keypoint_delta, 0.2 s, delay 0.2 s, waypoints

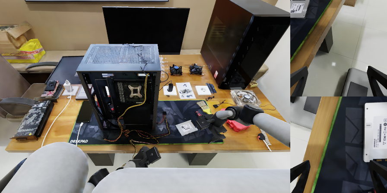R 300 646 366, -32 94 -12, -33 1 94, 90. L 56 625 212, 79 54 29, 34 0 -94, 89. Base. Camera 689, 0 72 70, 100 0 0

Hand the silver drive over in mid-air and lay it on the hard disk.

R501500500499500500501500501 L500500499502500502499500501 B518508501
